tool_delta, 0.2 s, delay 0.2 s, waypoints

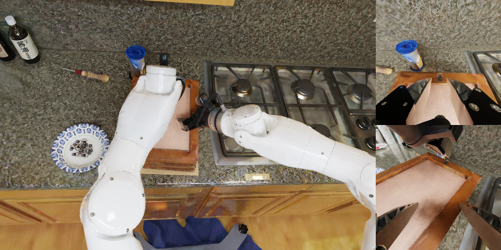R 83 751 498, -48 67 56, 76 0 65, 85. L -10 728 632, 3 70 72, 100 0 -4, 32. Camera 878, 9 86 51, 99 -11 0

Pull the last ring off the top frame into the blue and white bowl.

R500500500500500500499 L506502505500500499501
